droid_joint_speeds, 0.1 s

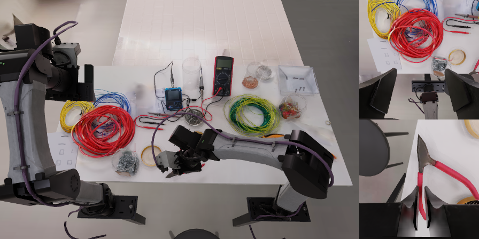R joints 63 100 64 -35 -19 -38, 126 22 43, -16 42 -89, 96 26 -5, 10. L joints 10 84 111 -87 5 11, 272 351 313, 49 1 -87, -2 -100 -2, 87. Camera -99 26 843, 49 3 -87, 2 -100 -2

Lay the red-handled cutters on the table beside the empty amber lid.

[0.00, 0.09, -0.04, 0.12, -0.02, -0.02, 1.00, 0.00, 0.00, 0.00, 0.00, 0.00, 0.00, 0.00]
